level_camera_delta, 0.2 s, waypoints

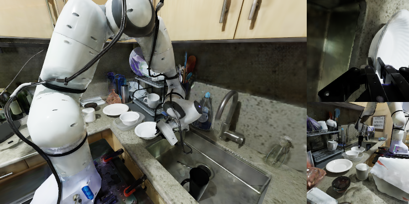R 38 510 628, -51 77 38, -62 -63 46, 9. Camera 702, 1 41 91, 100 -2 0

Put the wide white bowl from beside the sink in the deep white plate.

R499465495497500498491
